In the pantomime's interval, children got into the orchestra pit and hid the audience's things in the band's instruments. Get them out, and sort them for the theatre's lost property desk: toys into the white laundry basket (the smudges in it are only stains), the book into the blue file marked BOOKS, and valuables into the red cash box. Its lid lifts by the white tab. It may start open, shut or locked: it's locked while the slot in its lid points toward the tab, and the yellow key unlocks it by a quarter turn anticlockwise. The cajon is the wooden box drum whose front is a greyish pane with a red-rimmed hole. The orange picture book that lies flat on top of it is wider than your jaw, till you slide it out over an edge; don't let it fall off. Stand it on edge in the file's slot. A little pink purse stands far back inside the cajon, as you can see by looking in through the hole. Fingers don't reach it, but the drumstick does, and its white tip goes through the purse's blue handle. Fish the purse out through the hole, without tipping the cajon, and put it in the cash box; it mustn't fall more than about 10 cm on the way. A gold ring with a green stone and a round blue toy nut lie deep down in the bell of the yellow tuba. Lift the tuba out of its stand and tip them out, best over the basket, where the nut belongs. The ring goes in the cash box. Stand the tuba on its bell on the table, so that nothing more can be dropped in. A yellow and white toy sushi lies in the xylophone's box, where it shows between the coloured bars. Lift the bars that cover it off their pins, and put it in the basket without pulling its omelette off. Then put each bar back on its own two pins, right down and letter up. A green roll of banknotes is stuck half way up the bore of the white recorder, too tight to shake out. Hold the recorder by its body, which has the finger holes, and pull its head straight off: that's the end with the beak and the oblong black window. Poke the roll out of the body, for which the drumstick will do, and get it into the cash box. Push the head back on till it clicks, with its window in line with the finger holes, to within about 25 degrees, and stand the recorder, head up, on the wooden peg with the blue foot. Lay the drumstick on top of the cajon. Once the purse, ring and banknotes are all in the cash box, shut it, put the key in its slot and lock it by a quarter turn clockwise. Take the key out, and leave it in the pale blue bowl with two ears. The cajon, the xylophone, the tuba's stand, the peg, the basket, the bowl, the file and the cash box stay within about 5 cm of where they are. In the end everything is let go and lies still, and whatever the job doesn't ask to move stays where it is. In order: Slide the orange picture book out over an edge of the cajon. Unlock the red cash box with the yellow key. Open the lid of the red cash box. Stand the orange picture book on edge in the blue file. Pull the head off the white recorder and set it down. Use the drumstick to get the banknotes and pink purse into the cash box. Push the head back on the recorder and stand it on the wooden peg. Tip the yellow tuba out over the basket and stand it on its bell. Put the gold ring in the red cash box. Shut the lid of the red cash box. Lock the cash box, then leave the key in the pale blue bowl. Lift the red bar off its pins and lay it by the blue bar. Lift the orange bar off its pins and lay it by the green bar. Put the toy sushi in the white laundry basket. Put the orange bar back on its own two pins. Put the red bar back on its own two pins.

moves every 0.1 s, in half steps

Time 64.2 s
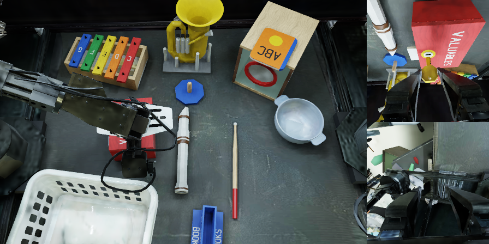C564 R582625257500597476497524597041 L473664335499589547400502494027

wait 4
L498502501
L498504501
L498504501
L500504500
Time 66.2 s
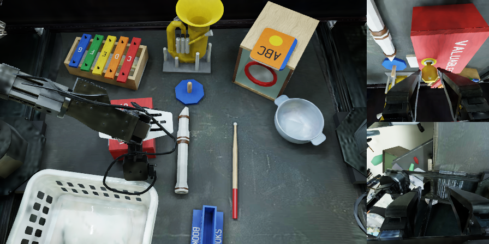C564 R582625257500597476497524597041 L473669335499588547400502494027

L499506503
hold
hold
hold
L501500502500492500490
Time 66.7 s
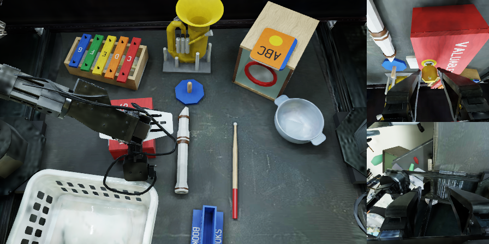C564 R582625257500597476497524597041 L473669335499588547400502494027

L501500502500484500490
L501500502498472501490
L503500501498464501490
L502500504498458501490
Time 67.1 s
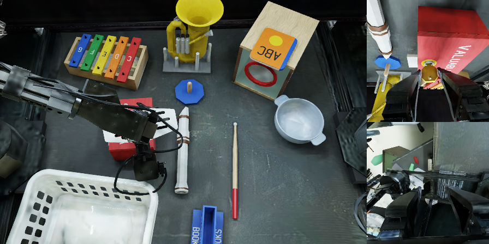C564 R582625257500597476497524597041 L473669335492588546403503478027

L501502502498458501490
L501502502498458501490
L501502502498458501490
L501502502498456501490
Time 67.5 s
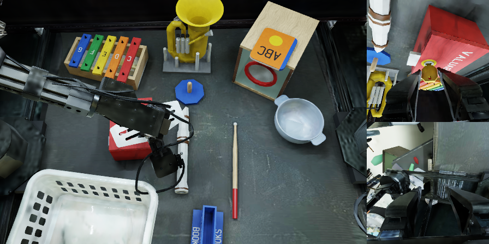C564 R582625257500597476497524597041 L473669336481588543411503454027

L503502501496456502490
L503502501496456502490
L500504500496458502490
L503504501498458501490
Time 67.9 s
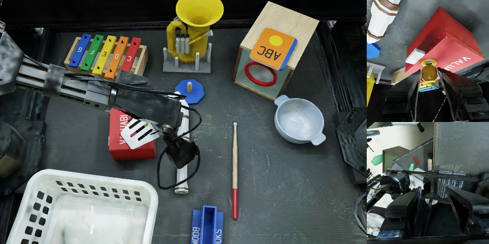C564 R582625257500597476497524597041 L473669336470588536426503433027

L503504501497458499490
L502504499496458500490
L500504500496458500490
L502504499496458502490
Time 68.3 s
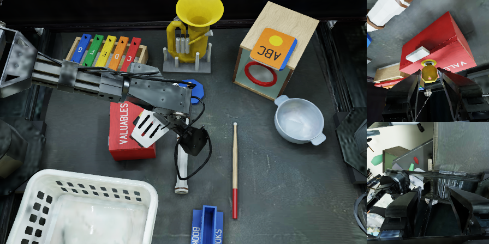C564 R582625257500597476497524597041 L474669337462589527445503416027

L502506499496458502490
L502506499496458502490
L500506500496458500490
L502504499496458500490
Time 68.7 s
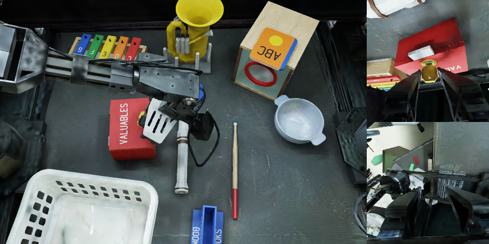C564 R582625257500597476497524597041 L473669337457589517469503405027

L502506499496458500490
L502506499496458502490
L502506499498460501490
L502506499498460501490
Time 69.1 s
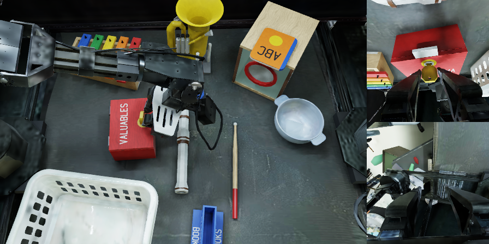C564 R582625257500597476497524597041 L473669338454589506491502400027

L502506499497460499490
L502506499496458500490
L502506499496458500490
L501504497496474500490
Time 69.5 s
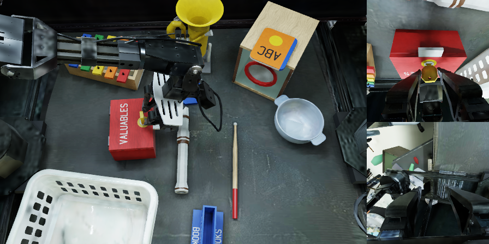C564 R582625257500597476497524597041 L473669338455589493519501402027

L503506497498490501490
L501506497
L501506497
L501504497
L501506497
L501504497
L501504497
L500506496498500501515
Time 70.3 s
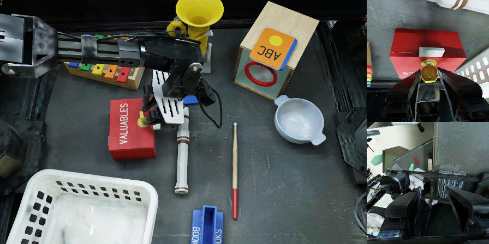C564 R582625257500597476497524597041 L473669339455589491521501402027

L501504497498500501515
L503504497498500501512
L502498495
L503496497
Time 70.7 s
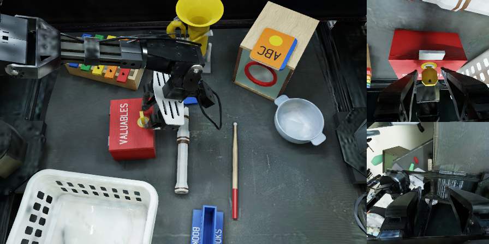C564 R582625257500597476497524597041 L473671338454588491521501402040

L503496497
L503496497
L504496498
L504496498
L504496498
L502496499
L502498499
L501498502
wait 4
L507486501
L514474502
L520460504
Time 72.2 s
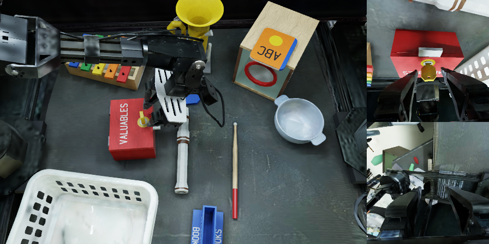C564 R582625257500597476497524597041 L475667339455589490521500402040

L522454505500500500500
L528466505501508488515
L532482503503518477515
L538492503505524467513
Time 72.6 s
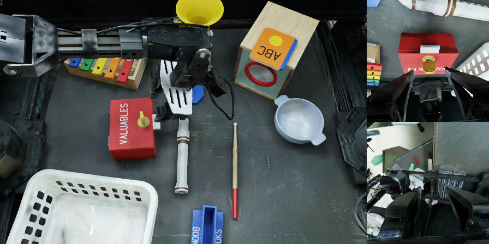C564 R582625257500597476497524597041 L480661340463593494516500401054

L539492498506526464506
L523498497505518478500
L505512496503508492500
L492522497
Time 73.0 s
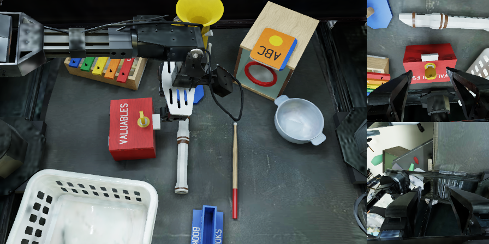C564 R582625257500597476497524597041 L485661340475597499507501400058

L490524498
L490522498
L489522496
L489522496
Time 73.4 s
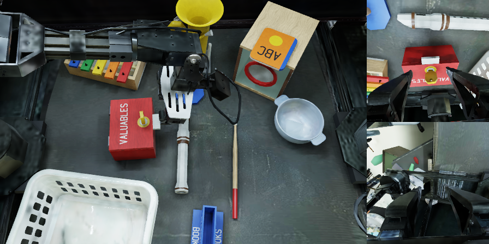C564 R582625257500597476497524597041 L484664340475597499507501400058

L491520495
L492516497
L492510497
L494506496
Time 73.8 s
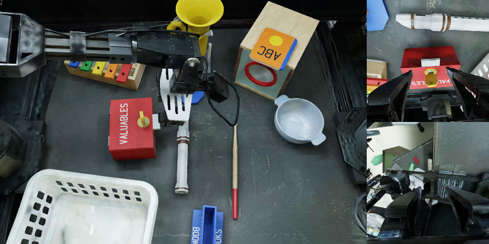C564 R582625257500597476497524597041 L483666340475597499507501400058

L495504498
L495504498
L494504496
L497504497
hold
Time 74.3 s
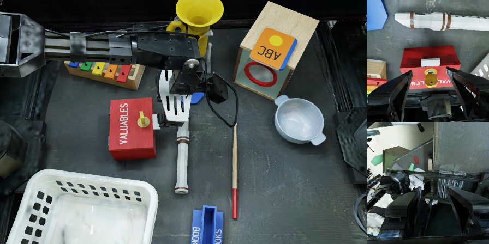C564 R582625257500597476497524597041 L483666340474597499507501400058

hold
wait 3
L497508499
L495518498
L492530497501500497500
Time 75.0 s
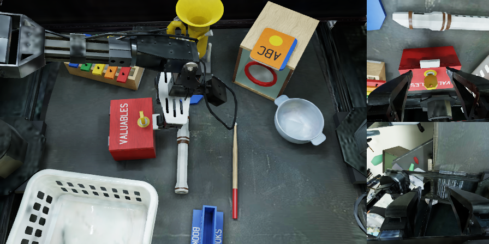C564 R582625257500597476497524597041 L482669339475597499507501400058

L490534498
L492528497
L493522499
L497520499
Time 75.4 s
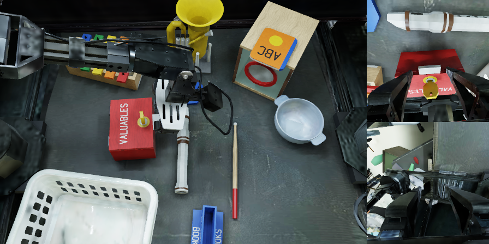C564 R582625257500597476497524597041 L481673339476597500506501400058

L496518500501498502500
L495520502
L496518500
L496516500
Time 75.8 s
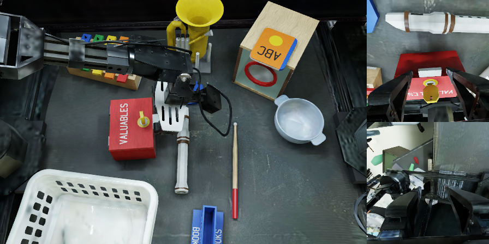C564 R582625257500597476497524597041 L480675339476597500506502400058

L497512499
L498510501
L498512501
L500504500499500503460
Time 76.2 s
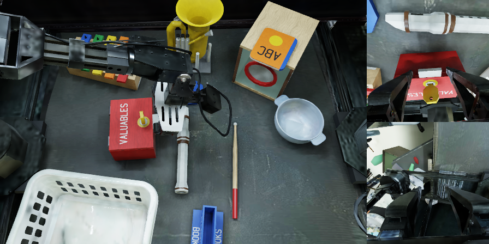C564 R582625257500597476497524597041 L480675339476597500506502400052

L500498500500500500460
L501496502500500500460
L501498502500500500461
L501498502500500500461
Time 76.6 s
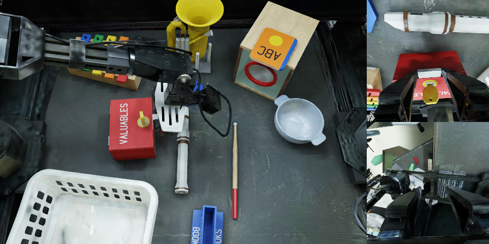C564 R582625257500597476497524597041 L480675339476597500506502400040

L501498502500500500461
L501498502
L501498502
L501498502
L501498502
hold
L500488500501500497504
L500478500502500495500
L496460502501500488500
L494444501502500484500
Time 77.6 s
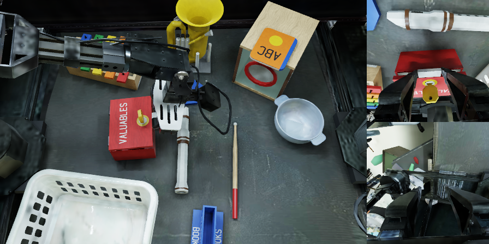C564 R582625257500597476497524597041 L480672339478598500507502400040

L487440501502500484500
L485442500501500482500
L478444501501500482500
L475446498499500483500
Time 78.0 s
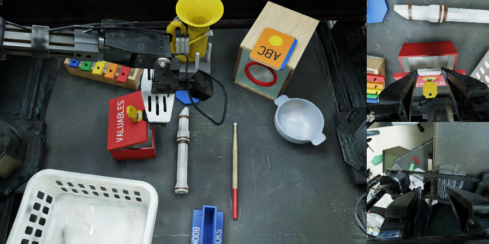C564 R582625257500597476497524597041 L477662338488599502507502400040

L471450498499500483500
L466454498499500483500
L464458498501500482500
L460462498500500485500
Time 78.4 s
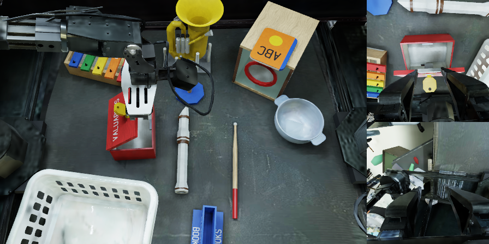C564 R582625257500597476497524597041 L471654338497600502507502400040

L457468497500500485500
L453470499500500485500
L451476498500500485500
L451480498500500485500
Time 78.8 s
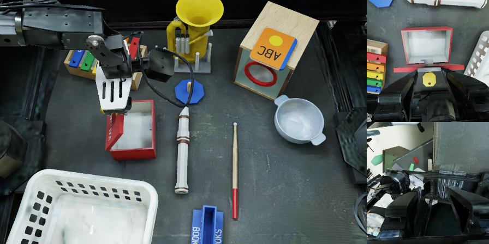C564 R582625257500597476497524597041 L463648337506600503507502400040

L450486496500500485500
L448490497500500485500
L448496497500502485500
L446500498500502485500
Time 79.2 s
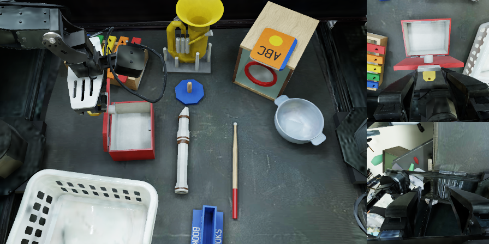C564 R582625257500597476497524597041 L453646336516599503507502400040

L452508500501500487500
L459510501500500489500
L466512502500500491500
L479512503
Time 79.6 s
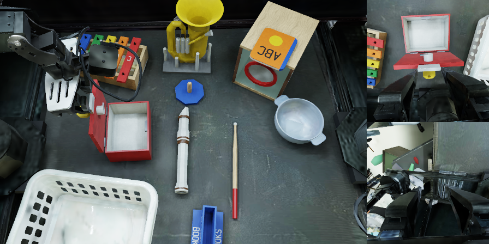C564 R582625257500597476497524597041 L446645336524597503507502400040

L484514503
L486516502499500498500
L483516501
L483516501499500498500
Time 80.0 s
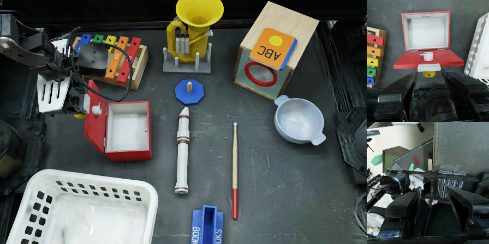C564 R582625257500597476497524597041 L443646336527596504507502400040

L484518503
L484518503500500500500
L488518503
L493516503
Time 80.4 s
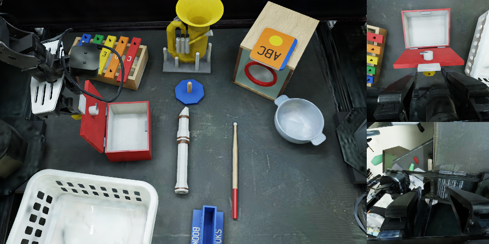C564 R582625257500597476497524597041 L441646335529596504507502400040

L497516503
L497516503
L499514503
L499516503
L499514503
L499514503
L499514503
L499514503497500503516
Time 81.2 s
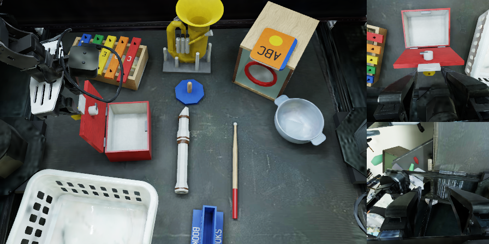C564 R582625257500597476497524597041 L441647335529596504506502400042

L499512503497500503516
L501508502499498503511
L503504501
hold
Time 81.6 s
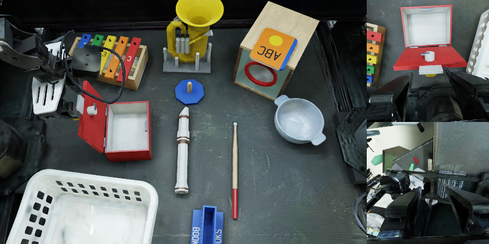C564 R582625257500597476497524597041 L441648336527596504506502400054

hold
hold
hold
hold
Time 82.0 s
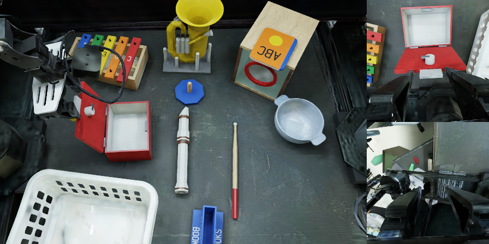C564 R582625257500597476497524597041 L441648336527596504507502400054

hold
hold
hold
hold
L497486499
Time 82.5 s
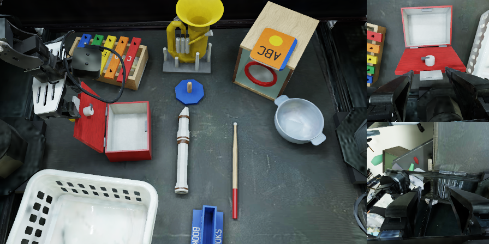C564 R582625257500597476497524597041 L441648336527596504507502400054

L493474499
L488450497
L487428499
L491446500
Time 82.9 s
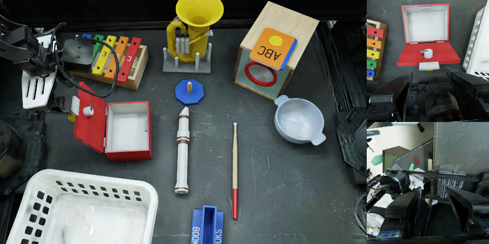C564 R582625257500597476497524597041 L438641335526596503507502400054

L498468501
L503486501
L503490503
L503490503
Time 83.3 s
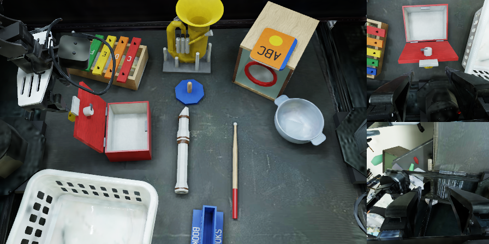C564 R582625257500597476497524597041 L438640335526596503506502400054

L503490503
L503492501
L501496502
hold
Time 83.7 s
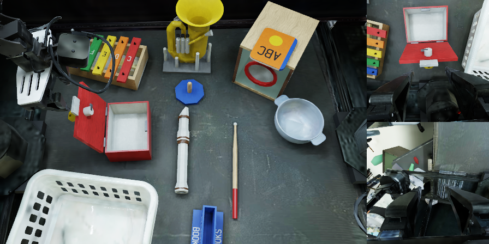C564 R582625257500597476497524597041 L438639335527596504507502400054

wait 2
R492504506504502498500
R474520520513506501500
R445540540527512501500
R418560567545518502500
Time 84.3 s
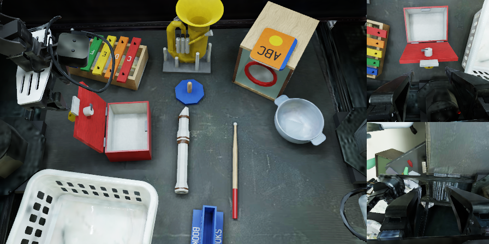C564 R577630261499599486500514599041 L438639335527596504507502400054

R396572597557524501500
R386576627569528498500
R385574654578530494500
R391568678587532490500
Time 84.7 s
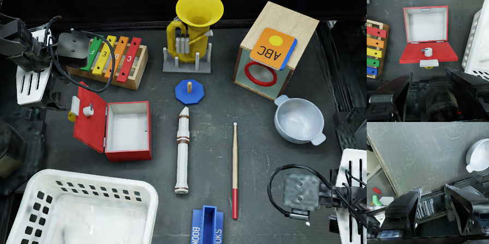C564 R558644283503596529516471594041 L438639335527596504507502400054

R405554694591532483500
R418540705593532478500
R436524706592532475500
R453510698587530470500
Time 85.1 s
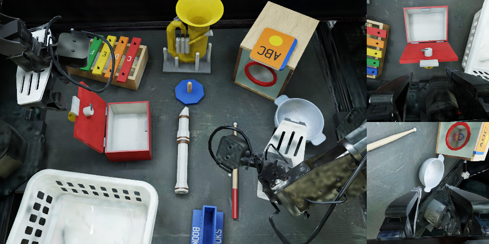C564 R546652312521570568523429566041 L438639335527596504507502400054

R466498684582526468500
R478492663578522468500
R487488642569520469500
R489486619559516471500
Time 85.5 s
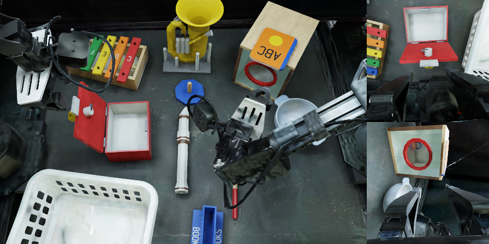C564 R541654344544522587509403520041 L438639335527596504507502400054

R494486595548512474500
R497488571538510481500
R500488544526506489500
R501488522514502496500
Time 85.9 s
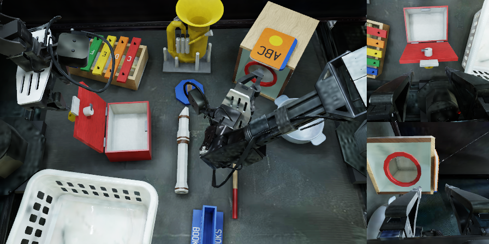C564 R540654355549501587498400502041 L438639335527596504507502400054

R500488509508500499500
R502488505
R502488505
R502488505
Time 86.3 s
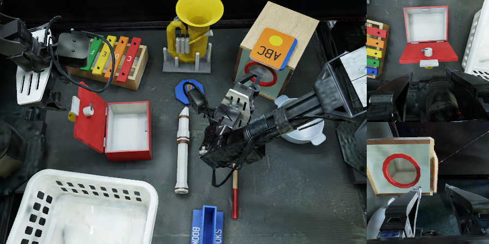C564 R540654355549499587498400500041 L438639335527596504507502400054

R504490505
R502492505
R503494503
R503494501
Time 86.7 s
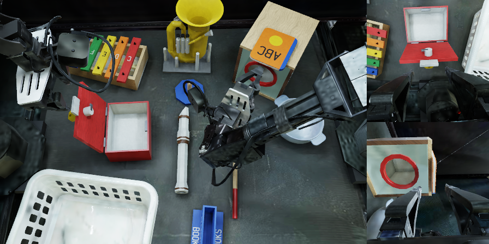C564 R540653356549498587497400499041 L438639335527596504507502400054

R503496501
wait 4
R505494506500502504491
R509490511500502504491
R513496518501502502495
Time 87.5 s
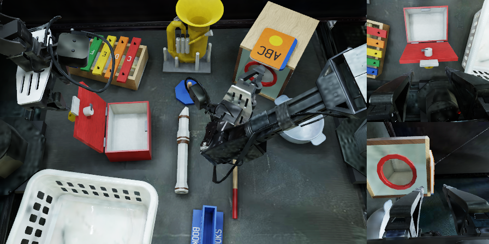C564 R541652357550498587499400498033 L438639335527596504507502400054

R513500520
R511502519
R508502514
R507502515
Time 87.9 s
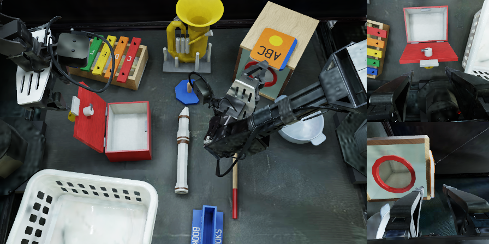C564 R543652360550497586499400498033 L438639335527596504507502400054

R508502512
R507502515
R508502514
R506502513
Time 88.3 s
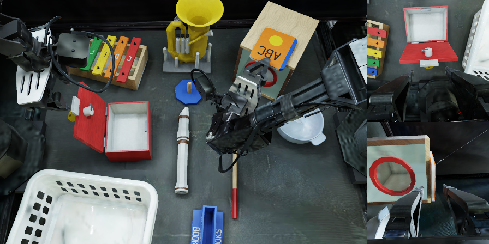C564 R544652362550498586499400498033 L438639335527596504507502400054

R504502509
R503502507500502500500
R505502506
R504502509
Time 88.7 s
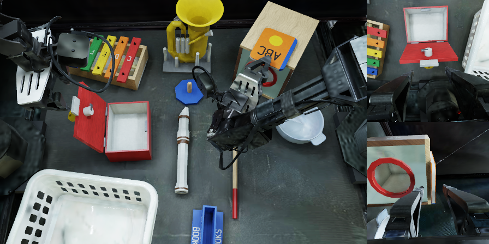C564 R545652364551497586499400498033 L438639335527596504507502400054

R506502508
R505502511
R507502510
R505502511
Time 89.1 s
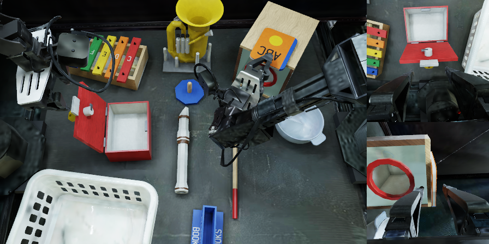C564 R546652365551497586499400498033 L438639335527596504507502400054

R503502507
R502502504
hold
hold
hold
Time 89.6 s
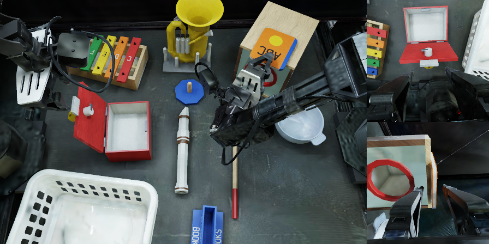C564 R547652366551498586499400498033 L438639335527596504507502400054

R498506501502500499473
R496510500501500497473
R496508500501500497486
R497510499501502497494
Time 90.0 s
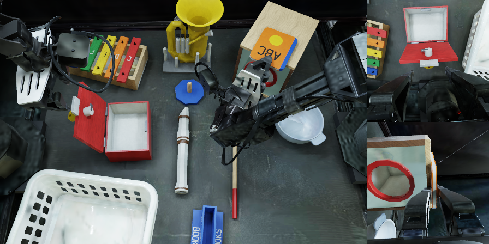C564 R547652366551497586499400497007 L438639335527596504507502400054

R497508499501500497494
R496508500499500498494
R496508500
R496508500
R496508500
R497508499
